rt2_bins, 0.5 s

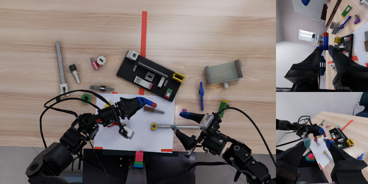R 208 -101 246, 45 84 -30, 75 -54 -38, 44. L 267 1 156, 42 -91 -9, -27 -3 -96, 16. Camera 222 20 1209, 7 0 -100, 4 -100 0

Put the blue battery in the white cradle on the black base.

0 145 140 118 69 153 159 133 128 128 128 128 128 128 255
